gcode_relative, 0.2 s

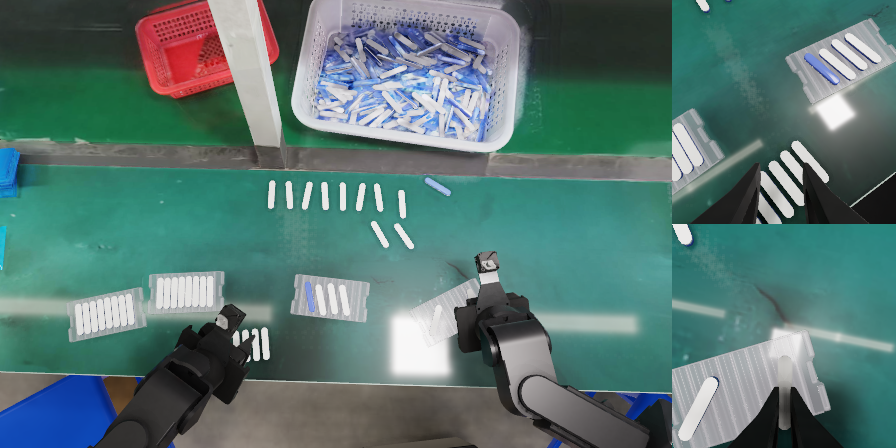R 448 -164 29, 41 1 -91, 6 -100 1, 7. L 439 192 66, 48 -41 -77, -65 -76 0, 28. Camera 354 59 896, 28 -3 -96, -10 -99 0

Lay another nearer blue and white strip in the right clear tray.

T1 G91 G1 X-0.5 Y-0.1 Z0.1 A0.0 B0.0 C0.0 S3.9
T2 G91 G1 X0.0 Y0.0 Z0.0 A0.0 B0.0 C0.0 S28.4
